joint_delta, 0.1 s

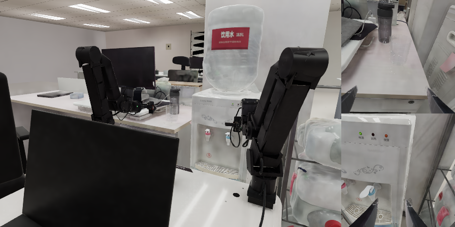R joints 25 66 3 52 15 2, 300 -207 120, 96 18 -21, 19 -98 0, 35. L joints 6 78 10 56 10 -2, 343 310 121, 97 -7 -25, -5 -99 9, 88. Camera -551 -320 374, 85 47 -25, 48 -88 0

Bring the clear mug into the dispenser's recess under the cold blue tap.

R559634532594538505490 L500626565557519526500
